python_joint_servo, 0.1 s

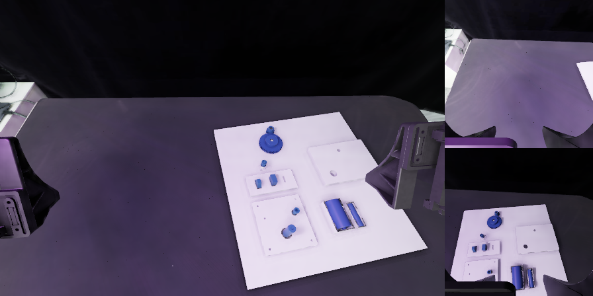R joints -4 71 68 -39 -4 -3, 330 -263 204, 74 1 -67, 2 -100 0, 74. L joints 1 71 71 -42 -1 1, 332 255 214, 74 2 -68, 1 -100 -2, 73. Camera 215 6 491, 55 -5 -84, -8 -100 1
right.servo_j([-0.063, 1.232, 1.180, -0.687, -0.063, -0.054])
right.gripper.move(0.074)
left.servo_j([0.009, 1.246, 1.237, -0.730, -0.013, 0.014])
left.gripper.move(0.073)

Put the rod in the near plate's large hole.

right.servo_j([-0.099, 1.256, 1.220, -0.722, -0.091, -0.081])
left.gripper.move(0.074)
